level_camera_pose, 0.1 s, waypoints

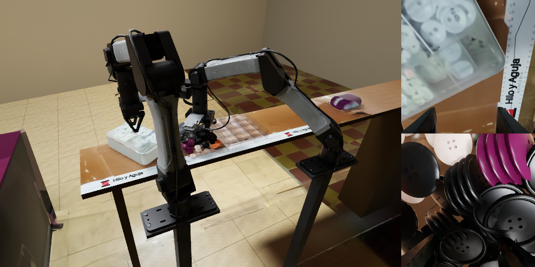R -1 539 835, 2 100 0, -95 2 31, 49. L -224 436 720, 0 100 -1, 39 -1 -92, 47. Camera 578, 0 55 84, 100 0 0
R500635459502600500405502531049 L444609430500600499539499408047

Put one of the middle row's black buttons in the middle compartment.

R500636459502600500405502532048 L444609430500600499540499408048
